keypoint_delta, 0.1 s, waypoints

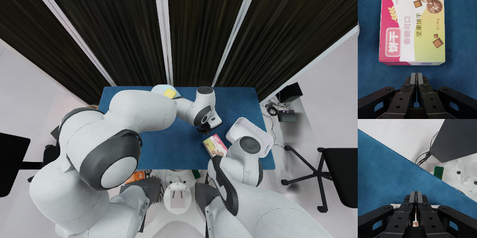R 284 780 36, 11 99 -13, -85 2 -52, 1. L 175 785 211, 18 93 -33, -86 -1 -51, 1. Camera 858, 0 93 36, 100 0 0

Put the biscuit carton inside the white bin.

R501524505493499492500499497 L507527500507500502499499497
